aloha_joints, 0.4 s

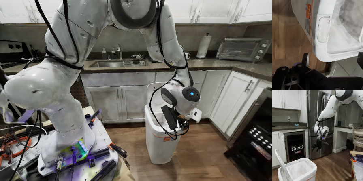R joints -24 38 4 -119 74 160 -64, 555 -191 -208, 38 25 -89, 36 85 39, 88. Camera 35 -414 304, 53 70 -48, 79 -61 -1
[-0.422, 0.667, 0.064, -2.081, 1.291, 2.786, -1.117, 1.00]

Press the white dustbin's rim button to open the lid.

done
